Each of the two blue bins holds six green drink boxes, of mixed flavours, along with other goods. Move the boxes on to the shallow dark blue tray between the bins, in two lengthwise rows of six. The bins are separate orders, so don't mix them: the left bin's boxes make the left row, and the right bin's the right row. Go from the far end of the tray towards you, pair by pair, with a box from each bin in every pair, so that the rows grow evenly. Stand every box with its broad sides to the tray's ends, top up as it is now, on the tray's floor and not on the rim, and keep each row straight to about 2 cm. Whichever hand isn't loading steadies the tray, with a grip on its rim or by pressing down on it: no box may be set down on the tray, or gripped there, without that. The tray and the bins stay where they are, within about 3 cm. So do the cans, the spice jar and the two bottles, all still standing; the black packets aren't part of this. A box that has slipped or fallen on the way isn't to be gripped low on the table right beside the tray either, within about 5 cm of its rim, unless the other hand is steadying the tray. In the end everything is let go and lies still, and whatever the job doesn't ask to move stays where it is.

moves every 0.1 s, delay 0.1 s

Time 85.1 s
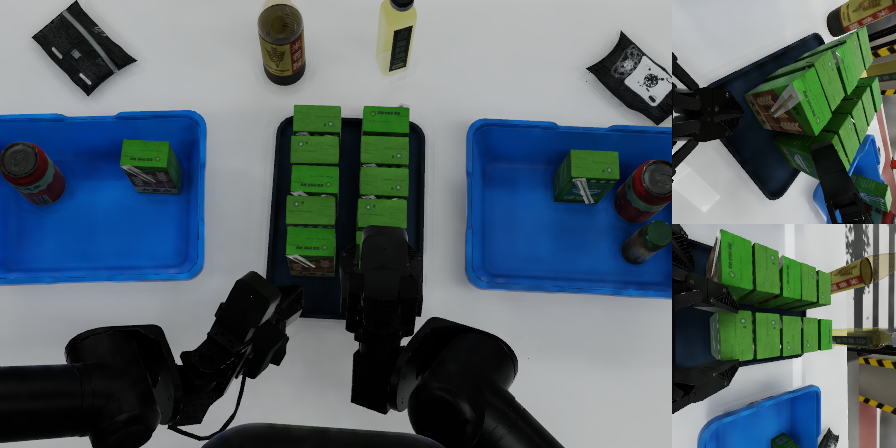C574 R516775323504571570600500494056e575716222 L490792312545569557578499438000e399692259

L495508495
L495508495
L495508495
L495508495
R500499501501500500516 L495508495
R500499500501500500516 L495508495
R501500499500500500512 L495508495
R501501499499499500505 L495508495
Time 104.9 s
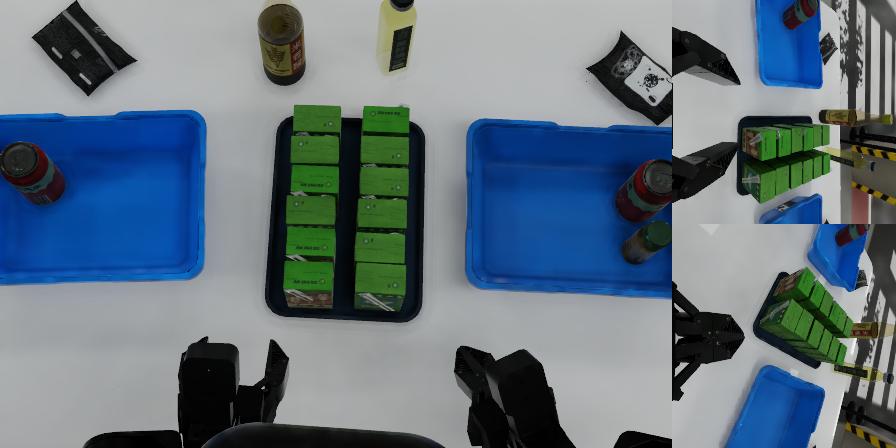C574 R538761286470571564591500542000e622675204 L474751289503571571600500495071e388696233

hold
hold
hold
hold
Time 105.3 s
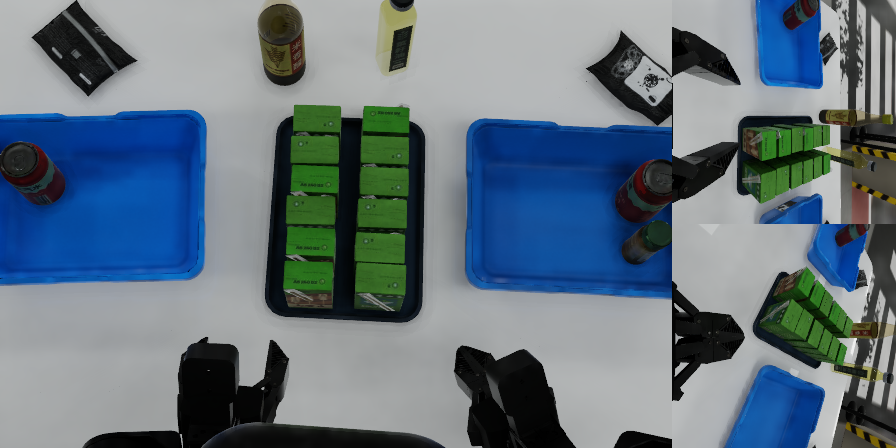C574 R538761286470571564591500542000e622675204 L474751289503571571600500495071e388696233

hold
hold
hold
hold
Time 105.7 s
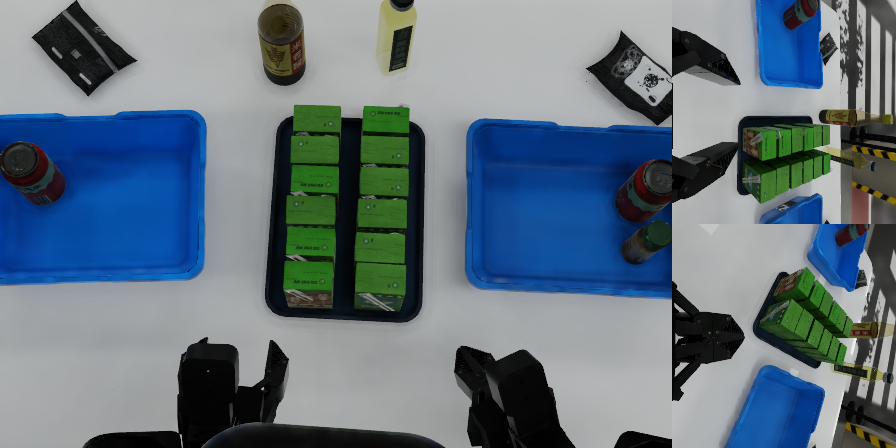C574 R538761286470571564591500542000e622675204 L474751289503571571600500495071e388696233

hold
hold
hold
hold
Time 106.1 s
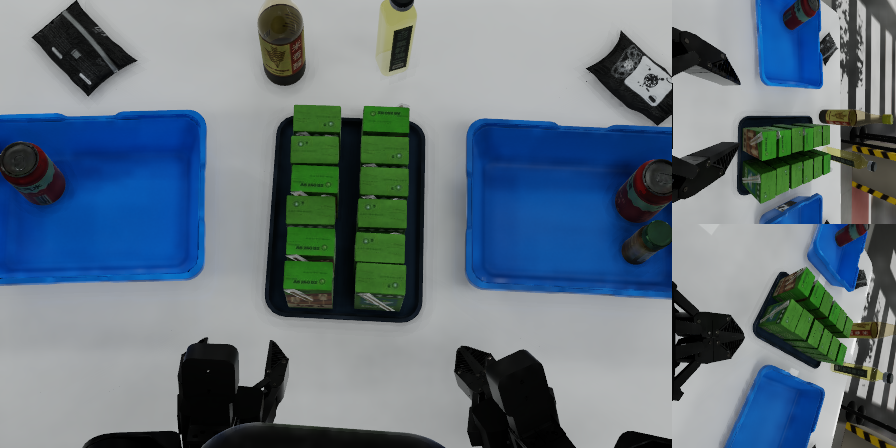C574 R538761286470571564591500542000e622675204 L474751289503571571600500495071e388696233

done
